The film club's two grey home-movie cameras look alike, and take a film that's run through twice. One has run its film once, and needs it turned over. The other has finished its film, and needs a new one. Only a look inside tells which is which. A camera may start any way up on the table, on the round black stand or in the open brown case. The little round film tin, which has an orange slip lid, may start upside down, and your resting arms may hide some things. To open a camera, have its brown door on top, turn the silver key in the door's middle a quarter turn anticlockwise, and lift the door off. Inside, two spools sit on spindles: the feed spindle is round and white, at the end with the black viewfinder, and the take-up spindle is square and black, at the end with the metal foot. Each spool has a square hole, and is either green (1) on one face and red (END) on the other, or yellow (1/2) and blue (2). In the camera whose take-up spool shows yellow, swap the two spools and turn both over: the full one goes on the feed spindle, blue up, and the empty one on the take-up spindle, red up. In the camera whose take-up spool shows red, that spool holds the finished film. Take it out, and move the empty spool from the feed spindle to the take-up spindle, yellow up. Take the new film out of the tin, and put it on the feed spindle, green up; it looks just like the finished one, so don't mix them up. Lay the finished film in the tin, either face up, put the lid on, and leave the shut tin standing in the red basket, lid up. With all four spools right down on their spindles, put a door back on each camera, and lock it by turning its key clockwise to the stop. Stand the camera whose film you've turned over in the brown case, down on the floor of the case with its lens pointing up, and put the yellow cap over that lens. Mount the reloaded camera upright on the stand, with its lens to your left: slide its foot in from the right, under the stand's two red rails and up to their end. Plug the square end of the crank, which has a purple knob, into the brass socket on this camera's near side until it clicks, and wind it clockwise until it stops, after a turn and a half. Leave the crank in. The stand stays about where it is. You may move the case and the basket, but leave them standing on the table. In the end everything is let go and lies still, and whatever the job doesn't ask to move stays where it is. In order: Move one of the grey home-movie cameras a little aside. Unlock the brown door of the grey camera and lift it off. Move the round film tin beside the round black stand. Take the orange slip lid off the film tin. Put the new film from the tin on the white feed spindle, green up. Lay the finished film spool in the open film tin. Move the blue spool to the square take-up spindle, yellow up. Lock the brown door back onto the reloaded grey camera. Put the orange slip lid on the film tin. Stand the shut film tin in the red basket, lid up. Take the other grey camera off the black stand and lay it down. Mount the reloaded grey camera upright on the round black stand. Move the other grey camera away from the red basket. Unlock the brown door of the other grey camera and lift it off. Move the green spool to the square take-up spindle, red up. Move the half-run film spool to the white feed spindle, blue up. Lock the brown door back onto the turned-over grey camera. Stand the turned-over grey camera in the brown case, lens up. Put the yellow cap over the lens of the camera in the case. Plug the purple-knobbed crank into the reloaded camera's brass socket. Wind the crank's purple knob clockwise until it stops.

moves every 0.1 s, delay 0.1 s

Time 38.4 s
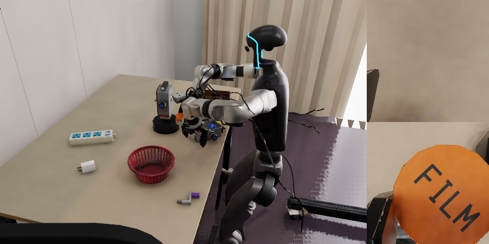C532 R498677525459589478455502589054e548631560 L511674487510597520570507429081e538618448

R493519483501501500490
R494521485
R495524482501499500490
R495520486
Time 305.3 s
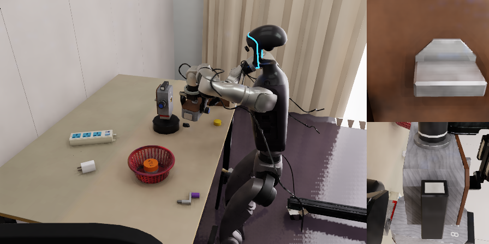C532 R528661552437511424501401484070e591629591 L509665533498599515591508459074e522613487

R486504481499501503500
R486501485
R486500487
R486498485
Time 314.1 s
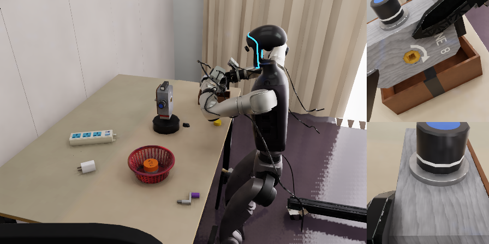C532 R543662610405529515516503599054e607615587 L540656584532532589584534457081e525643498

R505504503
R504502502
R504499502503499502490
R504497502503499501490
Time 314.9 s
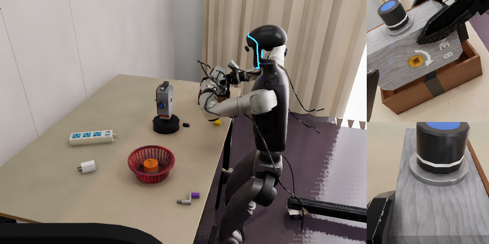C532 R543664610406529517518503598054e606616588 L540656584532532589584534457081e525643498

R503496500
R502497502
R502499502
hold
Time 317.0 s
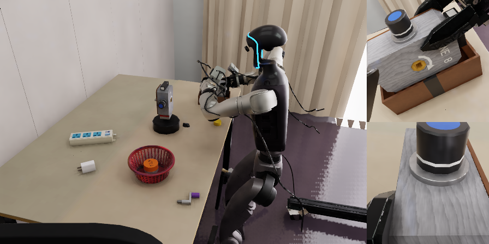C532 R543670612405527516517501599054e604622589 L540656584532532589584534457081e525643498

R499508498
R499507498
R499507498
R499508498
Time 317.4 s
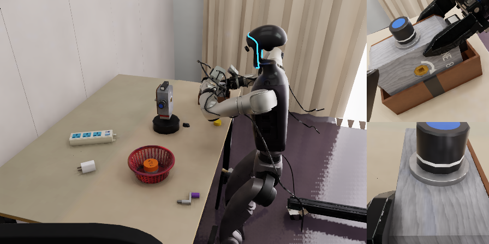C532 R543672611405527516517501599054e603624590 L540656584532532589584534457081e525643498

R499509498
R499509498
R499509498
R499509498
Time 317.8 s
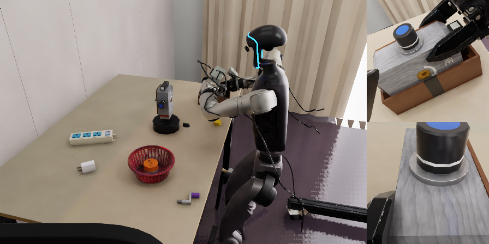C532 R543675611405527516517501599054e603626590 L540656584532532589584534457081e525643498

R499508499
R499508499
R499509499e503511499
R499508499e504510499
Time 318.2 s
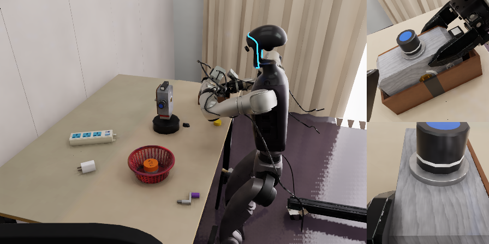C532 R543677611405527516517501599054e602628590 L540656584532532589584534457081e525643498

R497507499
R494505499
R496506499
R498505499
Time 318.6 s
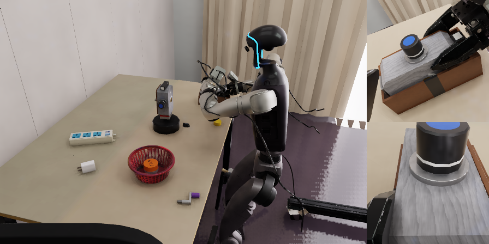C532 R543679612405527516517500599054e603631590 L540656584532532589584534457081e525643498

R499504498
R500504498
R500504497
R499504497
R500504497
R500504498
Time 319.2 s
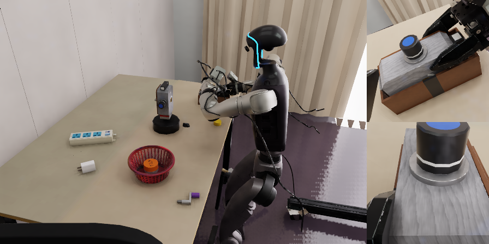C532 R543679612405526516516500599054e603632590 L540656584532532589584534457081e525643498

R500504498
R500504498
R500500500500500500490
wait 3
R500500500500500500514 L493501487
R500500500500500500514 L486501473499499500500
R500500500500500500513 L482501464
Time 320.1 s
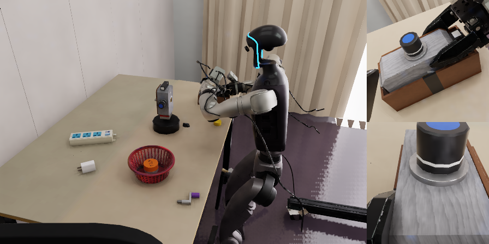C532 R542679612405525516517500599065e603632590 L537657580531532589585533459081e524643494

L492498477
R502501500 L492498477499500500500
R504500499 L488498472
R505500499 L482500463498499500500
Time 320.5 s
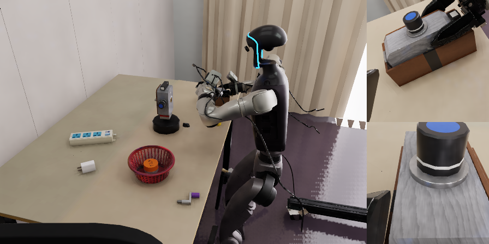C532 R542679612405525516517500599067e603632590 L532657570530534589585533459081e523642485

R505500499 L490499476
R512498499 L491497477499500499500
R520496498 L487498472498499499500
R526494497 L481498464496497499500
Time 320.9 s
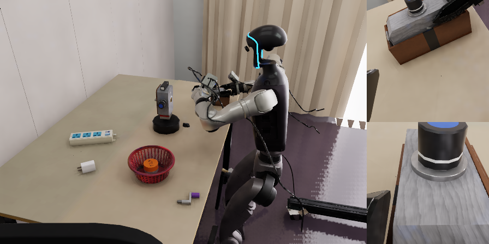C532 R546679611405526516517500599067e604631590 L527657559529536589586531459081e523641475

R517494497 L489497477
R514491499499499499500 L490500477497499499500
R513489499498497497500e509484497 L487503472496498498500
R517489499498497495500 L481505464495497498500e510498475
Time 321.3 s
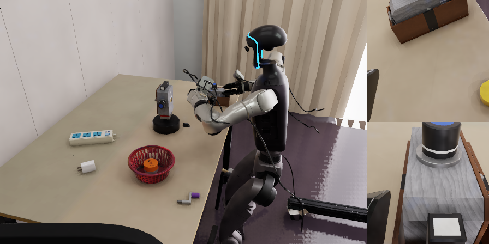C532 R551676610405526515515500599067e606628589 L523657551528539588587529459081e524639468

R508490499499498498500 L488502476497498499500e507501484
R500487497498495497500 L487507478497498500500
R500489495496493493500 L484514474495497501500
R500486494495491490500 L480520467493495500500
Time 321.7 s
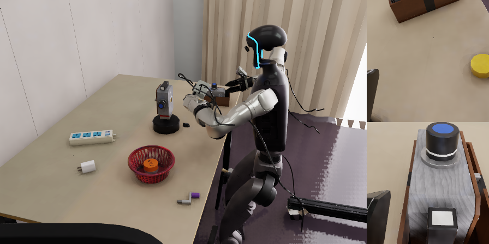C532 R554672609406532507508501600067e608622588 L518661540527543586589524460081e527639461

R500492495496494494500 L486513478496497500500
R498500489496494493500 L488517481496497500500
R496503483497492492500 L488525480496497500500
R495504477497489490500 L486533475494496500500
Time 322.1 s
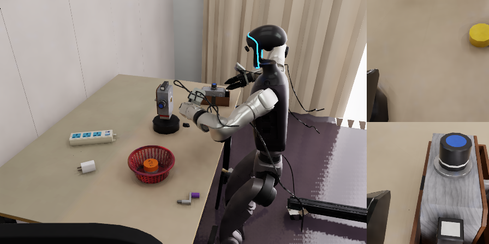C532 R553669606408538499501505600067e607616587 L515666534525547585590521462081e529639458

R497504484498492493500 L489523483495497500500
R496505479498490491500 L493511491497498501500
R494505473499487488500 L497504496
R492506466500483485500 L498502497
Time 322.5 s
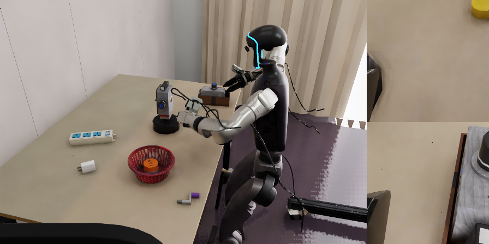C532 R551670599413547486489509599067e607613586 L512672529523550584591520464081e531641456

R492508465501482485500 L498502497
R492508465503482485500 L498502497
R493508466504482485500 L499502498
R493507467506482485500 L499502498
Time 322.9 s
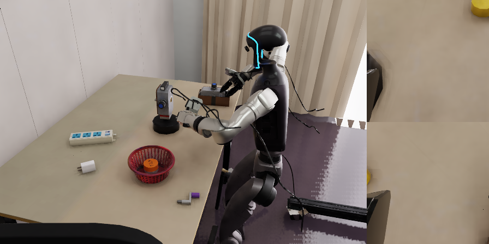C532 R548673585429562468467511594067e607610585 L512672529522551583591520464081e531641456

R493507468507482486500
R492506467508482486500
R493506468509483487500
R493506470511483487500
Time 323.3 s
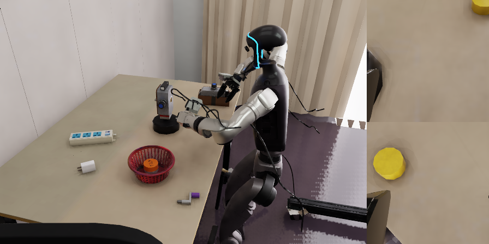C532 R545675573447575459449511585067e604614587 L511673528522551583591520464081e531641456

R494506471512484487500
R494506473515484488500
R496506477515486488500
R499505488512491491500
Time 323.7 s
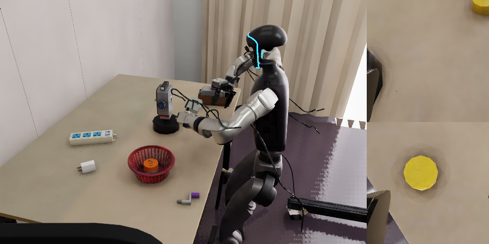C532 R541676561467585460433508574067e597622590 L511673528522551583591520464081e531641456

R501510493512493492500
R501513495512492493500e473517499
R499511492511491494500
R500509501510494495500
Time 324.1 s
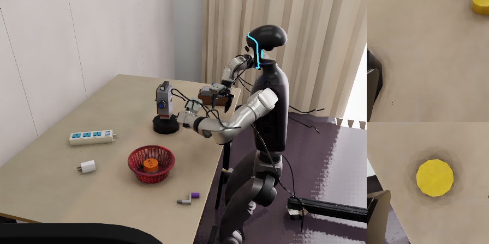C532 R542680558478592468426506567067e587628591 L511673528522551583591520464081e531641456

R499507502508495497500
R500509502507496497500
R499508501506496498500
R499507501506496498500
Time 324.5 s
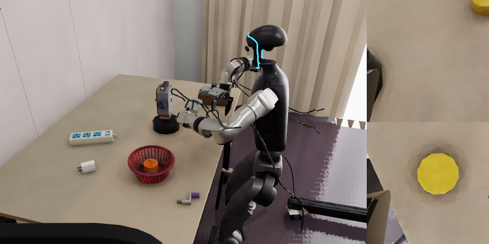C532 R542683558484595474423504563067e582631590 L511673528522551583591520464081e531641456

R499507501506495498500
R498505501505496499500
R498502501503498500500
R498499500
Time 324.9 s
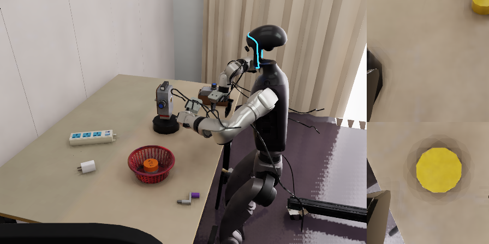C532 R542686559488597479420503561067e580631589 L511673528522551583591520464081e531641456

R497497499
R497497499
R497497498
R498498499
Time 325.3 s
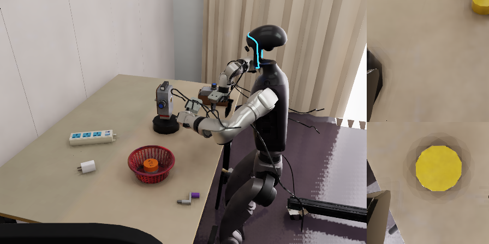C532 R542685559488597479420503560067e580631589 L511673528522551583591520464081e531641456

R498498499
hold
hold
hold
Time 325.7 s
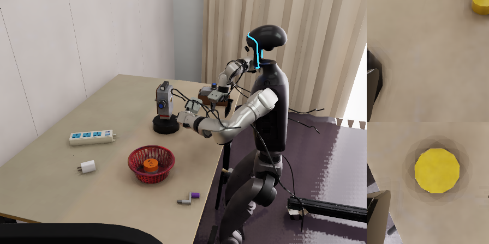C532 R542685559487597479420502560067e579632589 L511673528522551583591520464081e531641456

hold
R499507497500499500487
R498513495501499500487
R498517495502499500491
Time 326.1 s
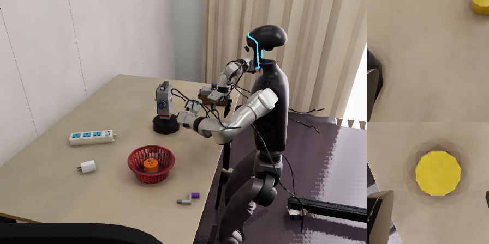C532 R541686557487597479419502559056e579633589 L511673528522551583591520464081e531641456

R500514498
R500512500
R499511501
R499511500
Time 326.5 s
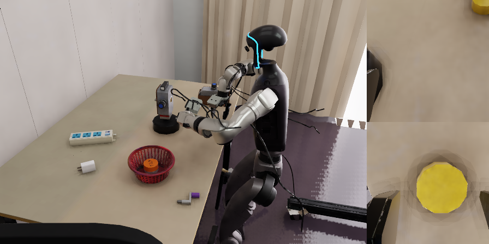C532 R540690556487597480419501559054e577636588 L511673528522551583591520464081e531641456

R499510499
R499510499
R499510499
R500507500
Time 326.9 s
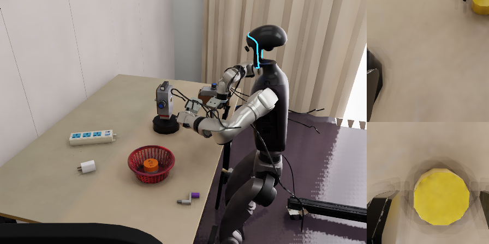C532 R540693556487597480419501559054e576637587 L511673528522551583591520464081e531641456

R501505500
R501503501
R501502500
R502502500
